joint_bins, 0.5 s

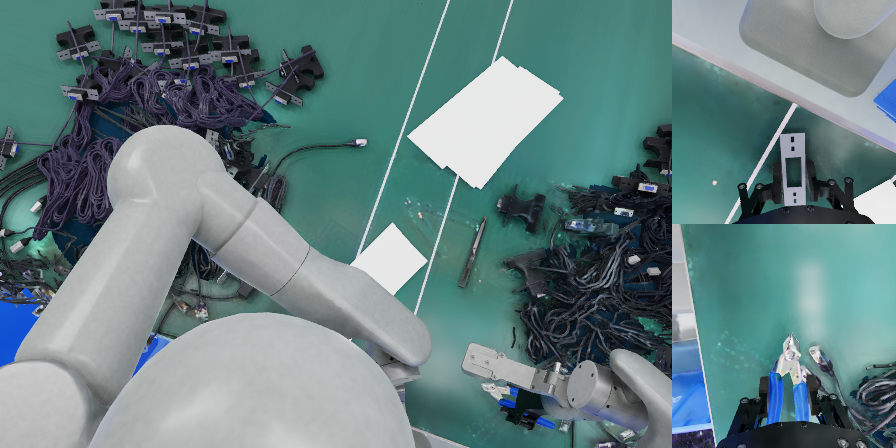R joints 78 80 -118 -120 18 30 39, 248 -262 49, 2 21 -98, 100 -2 1, 35. L joints -76 2 120 -99 -4 39 -54, 219 -49 17, 0 -1 -100, -49 87 -1, 22. Camera 73 -26 1044, 34 12 -93, 32 -95 0

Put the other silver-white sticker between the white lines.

120 128 123 132 126 122 117 0 134 131 123 128 138 128 121 37
